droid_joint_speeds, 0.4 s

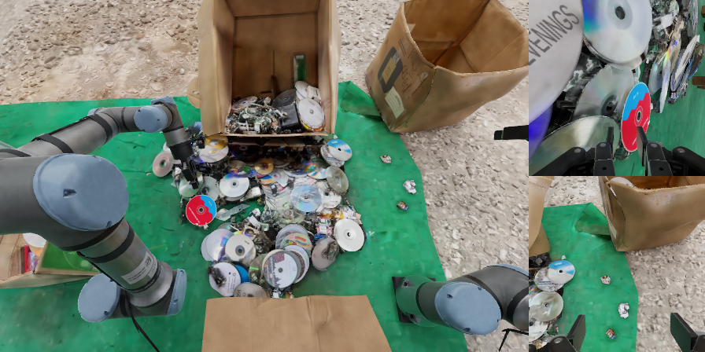R joints -73 -54 -112 -76 82 15, 376 -536 436, 49 1 -87, 0 -100 -1, 88. L joints -85 -112 -103 -100 78 81, 376 316 84, -68 -26 -69, -66 -20 73, 28. Camera 63 31 895, 40 2 -92, 2 -100 -2

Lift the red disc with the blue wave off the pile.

[0.00, 0.00, 0.00, 0.00, 0.00, 0.00, 0.00, 0.00, 0.00, 0.00, 0.00, 0.00, 0.00, 0.68]
